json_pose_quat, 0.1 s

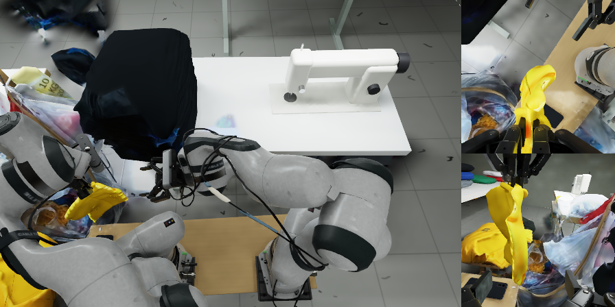R 206 277 859, -4 96 -27, 99 7 13, 89. L 154 402 937, 0 0 -100, -82 -58 0, 12. Camera -149 -38 1696, 48 1 -88, -2 -100 -2
{"right": {"position": [0.206, 0.277, 0.859], "rotation": [0.406, -0.511, -0.610, -0.450], "gripper": 0.089}, "left": {"position": [0.154, 0.402, 0.937], "rotation": [0.001, -0.889, 0.459, -0.002], "gripper": 0.012}}

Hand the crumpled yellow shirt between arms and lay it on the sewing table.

{"right": {"position": [0.182, 0.308, 0.862], "rotation": [0.403, -0.512, -0.611, -0.449]}, "left": {"gripper": 0.000}}
